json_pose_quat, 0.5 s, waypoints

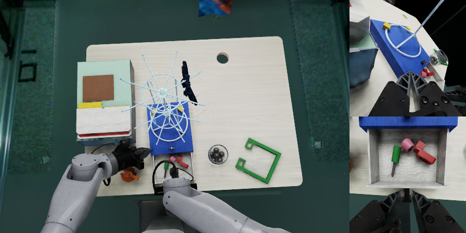R 164 -40 25, 12 1 -99, 5 -100 0, 22. L 291 43 52, 32 -75 -58, -51 -65 57, 0. Camera 149 -38 1163, 23 -1 -97, -5 -100 0
{"right": {"position": [0.164, -0.040, 0.025], "rotation": [0.003, -0.998, -0.026, -0.058], "gripper": 0.022}, "left": {"position": [0.291, 0.043, 0.052], "rotation": [0.379, 0.870, -0.180, 0.260], "gripper": 0.000}}

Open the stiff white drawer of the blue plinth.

{"right": {"position": [0.166, -0.040, 0.042], "rotation": [0.006, -0.998, -0.030, -0.059], "gripper": 0.023}, "left": {"position": [0.290, 0.045, 0.053], "rotation": [0.375, 0.872, -0.180, 0.258]}}
